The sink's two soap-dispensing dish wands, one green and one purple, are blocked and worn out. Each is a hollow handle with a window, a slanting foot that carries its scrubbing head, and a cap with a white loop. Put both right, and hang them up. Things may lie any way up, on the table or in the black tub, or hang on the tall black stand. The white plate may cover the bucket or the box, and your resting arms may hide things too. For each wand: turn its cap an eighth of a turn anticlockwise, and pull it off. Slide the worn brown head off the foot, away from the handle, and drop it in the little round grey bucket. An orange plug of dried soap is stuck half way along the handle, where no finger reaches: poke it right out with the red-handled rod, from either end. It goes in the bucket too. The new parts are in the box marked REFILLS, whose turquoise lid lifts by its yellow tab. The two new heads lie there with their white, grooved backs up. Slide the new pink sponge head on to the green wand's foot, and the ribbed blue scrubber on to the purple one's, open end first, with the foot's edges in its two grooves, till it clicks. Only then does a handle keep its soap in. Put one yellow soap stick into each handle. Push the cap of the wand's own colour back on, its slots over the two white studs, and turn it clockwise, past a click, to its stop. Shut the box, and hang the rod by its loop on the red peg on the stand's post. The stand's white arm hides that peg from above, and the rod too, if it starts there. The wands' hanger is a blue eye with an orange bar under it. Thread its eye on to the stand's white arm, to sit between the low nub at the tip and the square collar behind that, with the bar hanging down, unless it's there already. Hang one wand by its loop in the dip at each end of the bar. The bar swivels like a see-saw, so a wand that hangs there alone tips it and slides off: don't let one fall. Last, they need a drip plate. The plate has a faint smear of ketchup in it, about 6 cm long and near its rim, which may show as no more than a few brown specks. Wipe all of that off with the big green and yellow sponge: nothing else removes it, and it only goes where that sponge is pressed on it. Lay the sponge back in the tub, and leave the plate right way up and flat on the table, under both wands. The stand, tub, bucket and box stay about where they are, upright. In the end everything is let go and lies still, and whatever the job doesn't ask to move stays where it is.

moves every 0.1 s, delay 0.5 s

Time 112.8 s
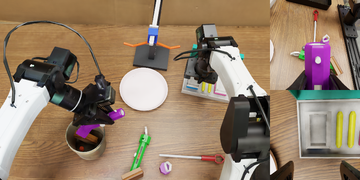C563 R559696363503598521597502474057 L489660310577561484497478402024

hold
hold
hold
hold
hold
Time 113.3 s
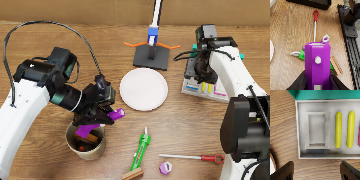C563 R560696363504598521597501474057 L489660310577561484497478402024

R502507501
R504513503
R505521504
R506527504499499500500
R507527503
R507524501
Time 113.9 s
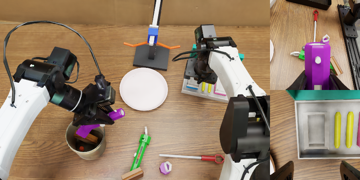C563 R560696363506598521597500474057 L489660310577561484497478402024

R506516500
R505510499
R505506499
R506505499
R506508500
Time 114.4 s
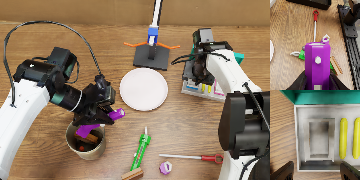C563 R560703366505597523597501474057 L489660310577561484497478402024

R506512501
R506515501
R506516500
R506511499
R506510499
R506510500
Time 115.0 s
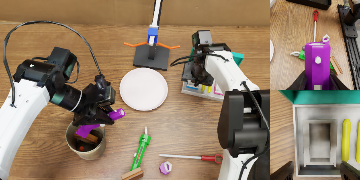C563 R560705366505597523597501475057 L489660310577561484497478402024

R507511500
R507512500
R507512500
R506509500
R506507499
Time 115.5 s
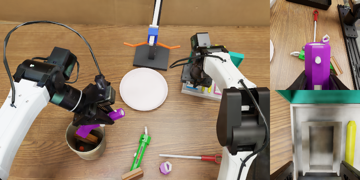C563 R560709367505597523597501475057 L489660310577561484497478402024

R506506499
R506506498
R506506499
R506506498
R506506498499500501460
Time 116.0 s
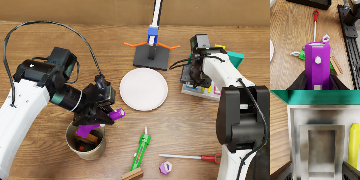C563 R560711367505597523597501475057 L489660310577561484497478402024

R506506499499500501460
R506506497498500500460
R506506497498500500460
R505506497498501500460
R505506497
R505506497
R505506497
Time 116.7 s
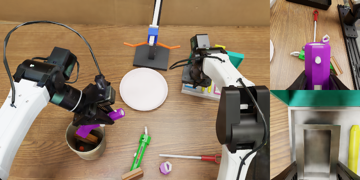C563 R560711368505597524597501476045 L489660310577561484497478402024

R505506497
R505506497
R505506497
R505506497
R505505497
R505496497
R505486497
R505469498499499500490
R503453500500497500490
R502449501502482499490
R502448502503467499490
R503455495502456499490
R503457493502450500490
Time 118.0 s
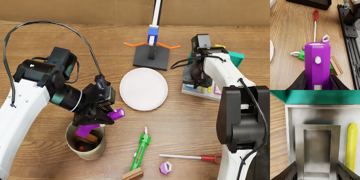C563 R561711366505598520597500476045 L489660310577561484497478402024

R501460492503446501490
R500463491503445502490
R500467491504444504490
R500470488504443505490
R499473486505443506490
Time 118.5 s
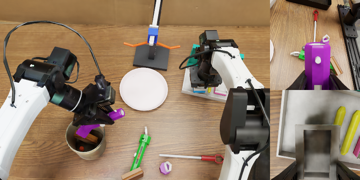C563 R565704359504600508600496504045 L489660310577561484497478402024

R498476483505443507490
R498480480505443508490
R498483480505443509490
R498486480506443510490
R497488480507444511490
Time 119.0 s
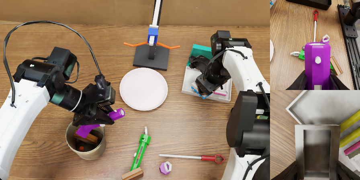C563 R568700352496600502578502563045 L489660310577561484497478402024

R496497483508450511490
R496506486509456511490
R494511493509470509490
R494512499508482506490
R493507503506490504490
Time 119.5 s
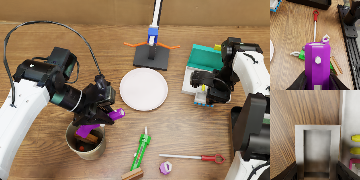C563 R571701343487599494521509597045 L489660310577561484497478402024

R493505503504495503490
R493504503503497503490
R493506502502498503490
R493503502501499503490
R493501501501499503490
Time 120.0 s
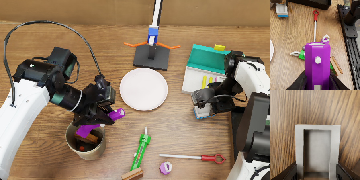C563 R572710337481598491480506598045 L489660310577561484497478402024

R493499501501499503490
R493499501500499503490
R494499500500500503521
R494499501500500503521
R494499501501500502518
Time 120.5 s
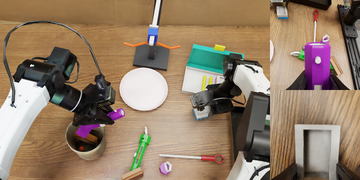C563 R572712337481598493477503597045 L489660310577561484497478402024

R496498501
R497498501
R499497501
R499497501
R500497501
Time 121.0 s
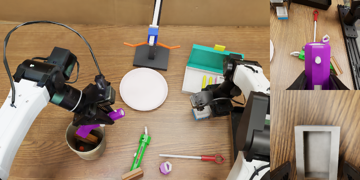C563 R571713337480598493477503597064 L489660310577561484497478402024

R500497501
R500497501
R500498501
R501497501
R501497501
R500497501
R500497501
R501497501
R500497501
R500498501
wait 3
R500490500
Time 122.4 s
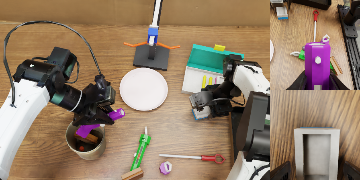C563 R571713337479597493477502597065 L489660310577561484497478402024

R500479500
R499465501499503499500
R499455505500507497500
R499465504498520490500
R498479500495532484500
R499492495493541480500
R502497493493546478500
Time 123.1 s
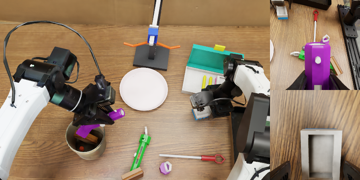C563 R570710336478597491477504597065 L489660310577561484497478402024

R505498491496550476500
R505499488497551475500
R505501487500552475500
R506501487503552475500
R507500488507551474500
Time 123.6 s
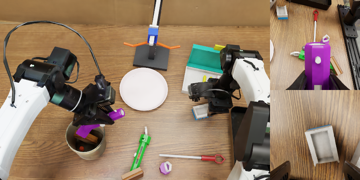C563 R568699335489599490507510599065 L489660310577561484497478402024

R508499490510551474500
R507498492514550474500
R508498493517550475500
R508497494521548475505
R508496495523547475505
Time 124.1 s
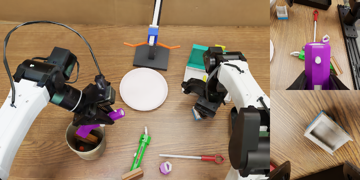C563 R567699331510599488564502576065 L489660310577561484497478402024

R508495497527546476500
R508494499530545477500
R508493500534544479500
R508492503537542479500
R508491505539540481500
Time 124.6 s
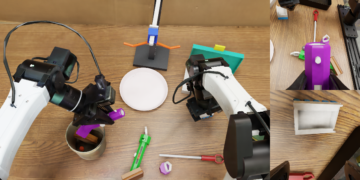C563 R567699327533594489592471526068 L489660310577561484497478402024

R508490506541539482500
R507488509543537483500
R505487512545535484500
R503485519548532486500
R502485523548531488500
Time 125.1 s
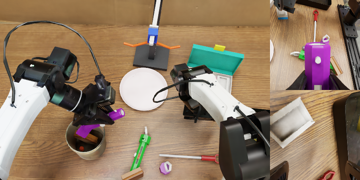C563 R567698325553585497579450465069 L489660310577561484497478402024

R500495529541524490500
R496506535533519491500
R496517529522511493500
R498522519513505494500
R500515510506502494500
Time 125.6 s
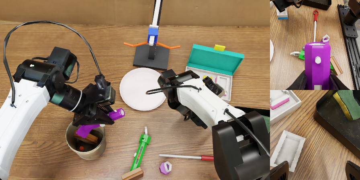C563 R567694329568573510544471415069 L489660310577561484497478402024

R503509503501500493500
R503507502500499493500
R502505502500498493500
R502506501499498493500
R502506501498498493500
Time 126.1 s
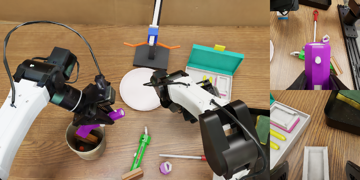C563 R566698338574565518524501403069 L489660310577561484497478402024

R502505501498498495500
R502502501499499497500
hold
hold
hold
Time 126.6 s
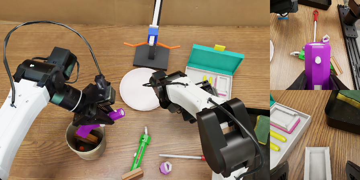C563 R566699338576562519523501403069 L489660310577561484497478402024

hold
hold
hold
R499507500500500499500
R500513500
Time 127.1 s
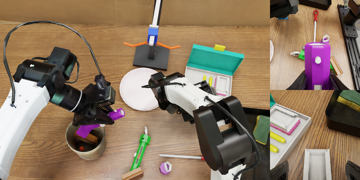C563 R567700338578560519524500403069 L489660310577561484497478402024

R501517500501500498500
R502518498501501497500
R502516499501501497500
R501515499
R501512499
R501511499
R501507499
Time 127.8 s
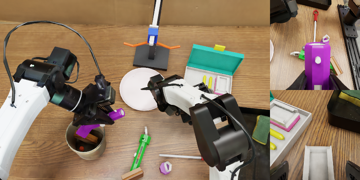C563 R567704339579559519524499403069 L489660310577561484497478402024

R501506499
R501506499
R501507499
R501508498
R501508499
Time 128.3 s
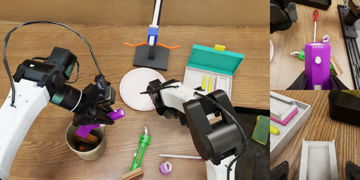C563 R567710338580557519524499403069 L489660310577561484497478402024

R501506499
R501504499
R501501499
hold
hold
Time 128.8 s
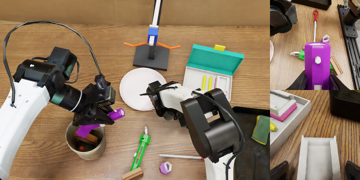C563 R567713339580557519524499403069 L489660310577561484497478402024

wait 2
R501500500501501500460
R500500500500501500460
R500500500500500500460
R500500501501500500460
R500500500500500500460
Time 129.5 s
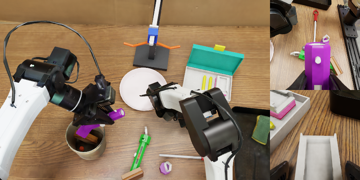C563 R567714338580557519524499403069 L489660310577561484497478402024

R500500500500500500460
hold
hold
hold
hold
